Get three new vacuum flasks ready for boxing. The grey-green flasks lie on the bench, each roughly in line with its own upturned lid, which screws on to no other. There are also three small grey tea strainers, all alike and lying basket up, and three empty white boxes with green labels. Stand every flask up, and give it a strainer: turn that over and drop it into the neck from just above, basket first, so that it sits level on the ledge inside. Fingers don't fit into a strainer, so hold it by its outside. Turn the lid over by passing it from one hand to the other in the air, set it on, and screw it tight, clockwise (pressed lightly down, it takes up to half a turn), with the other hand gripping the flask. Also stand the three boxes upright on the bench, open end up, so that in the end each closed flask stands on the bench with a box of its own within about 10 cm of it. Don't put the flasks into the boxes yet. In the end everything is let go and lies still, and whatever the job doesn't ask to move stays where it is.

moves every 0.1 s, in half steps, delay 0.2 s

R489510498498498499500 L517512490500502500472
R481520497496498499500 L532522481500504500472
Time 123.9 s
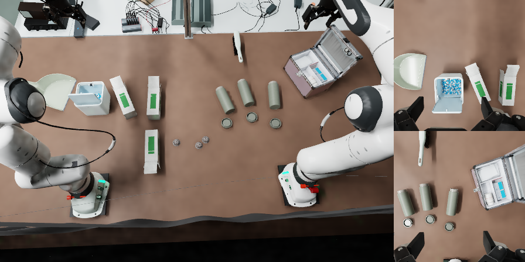C568 R623684443502600498599499513090e631637329 L368693447499600502600501504090e367641327

R461540493492496497500 L565546462500506500475
R451552493491496496500 L581558449500508500484
R441562491491494496500 L596572440502510501493
R440562493491494496500 L598572441503510499500
R442562490489494498500 L599572439501510498500
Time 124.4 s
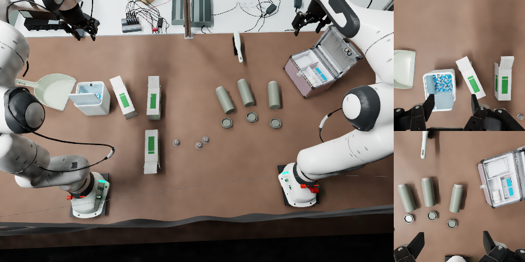C568 R615693441503600492599498517090e630638331 L383703439499600501600502498062e370639320

R439562490488494497500 L596572440500510500500
R441562491489494498500 L596572440502510501500
R440562493489494498500 L599572439500510500500
R441564491489494498500 L598572438501512498500
R439566490489494498500 L596570440501516498500
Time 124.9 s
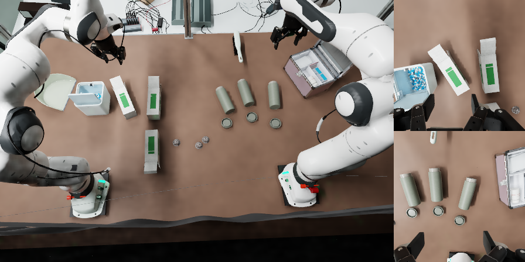C568 R599710438507598482597497523090e626640337 L409721423498600501599502487062e374637309

R438566492492496497500 L597570435501518498500
R441566491494496498500 L597570433500518500500
R441566491493496500500 L596568437500520500500
R441570491493496500500 L596570437500522500500
R442570492494496498500 L596570437500522500500
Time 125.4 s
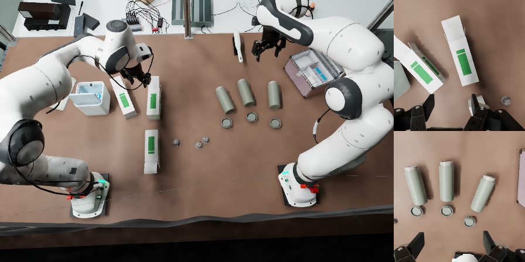C568 R583727435510596474596498528090e621643345 L435740405499600501596501471062e378637306

R441570491494498498500 L594570436500524500500
R442570492494498498500 L594568436500528500500
R441572494496498499500 L594568436500528500500
R441574494496498499500 L597568433500530500500
R442572492 L597568433500530500500
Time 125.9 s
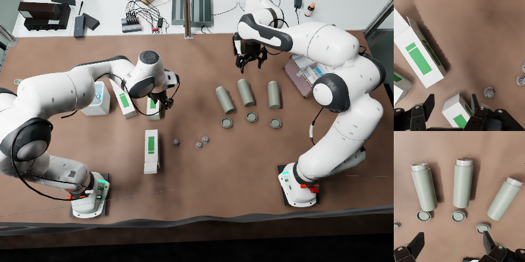C568 R568747432512594468595499531090e615649354 L461758388499600500586501448062e383639313

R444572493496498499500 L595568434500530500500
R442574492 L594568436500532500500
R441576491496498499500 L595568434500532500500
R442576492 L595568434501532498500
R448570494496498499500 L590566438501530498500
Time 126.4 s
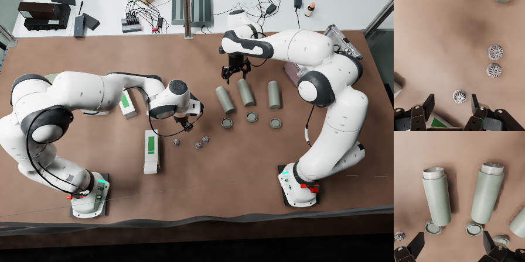C568 R553767429513593465594499533090e607658363 L486776368499600499566500425062e393646328

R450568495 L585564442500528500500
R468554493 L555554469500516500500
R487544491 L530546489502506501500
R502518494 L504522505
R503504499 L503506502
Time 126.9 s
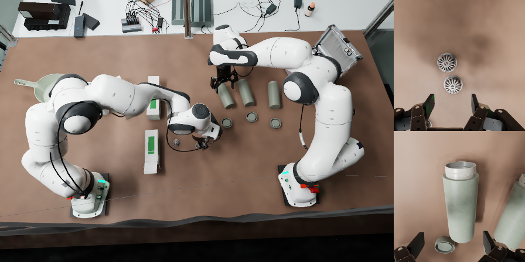C568 R541785427514592462594500535090e600668370 L505792354500600499547499412062e407658339

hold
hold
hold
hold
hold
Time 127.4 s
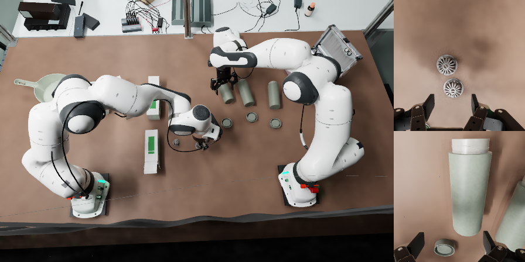C568 R541786426514592463594500534090e600669370 L505794354500600500547500412062e409660339

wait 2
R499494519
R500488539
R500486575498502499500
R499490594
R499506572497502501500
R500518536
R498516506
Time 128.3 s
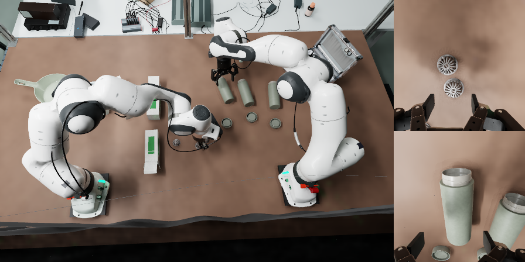C568 R542783441513592462594500533090e599677376 L505794354500600500547500412062e409660339

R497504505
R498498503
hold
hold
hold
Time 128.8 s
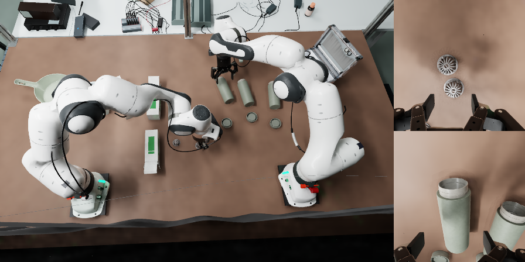C568 R542785444513591462594500533090e598682378 L505794354500600500547500412062e409660339

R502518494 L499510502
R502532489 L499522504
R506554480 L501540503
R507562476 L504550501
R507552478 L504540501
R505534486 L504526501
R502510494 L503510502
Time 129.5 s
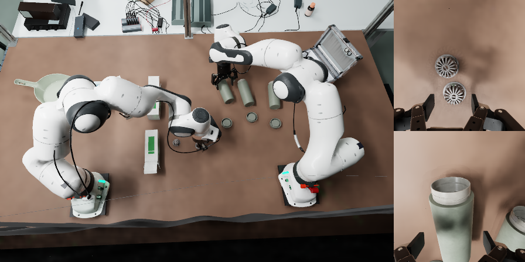C568 R543797439513591461594500533090e598682378 L505802355499600500547500412062e411663341

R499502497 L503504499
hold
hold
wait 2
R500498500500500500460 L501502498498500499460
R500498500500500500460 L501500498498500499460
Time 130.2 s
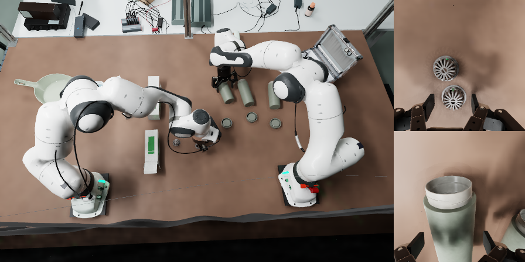C568 R544799438513591462594500533090e598682378 L505804355499600500547500412062e412665342

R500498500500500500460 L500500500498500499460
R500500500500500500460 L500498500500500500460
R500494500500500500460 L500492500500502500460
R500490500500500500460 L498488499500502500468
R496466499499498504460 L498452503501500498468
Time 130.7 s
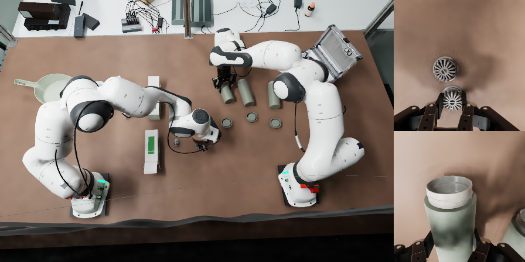C568 R544799438513591462594500533061e598681378 L505804355500600500547500412032e412664342

R492448502497494508460 L496424507504502498468
R467456506490474532490 L493396524519508486490
R443482512485454555490 L492394536531514475490
R436502517487452566490 L489404541536514471490
R440498517491452566490 L487410544537514474490
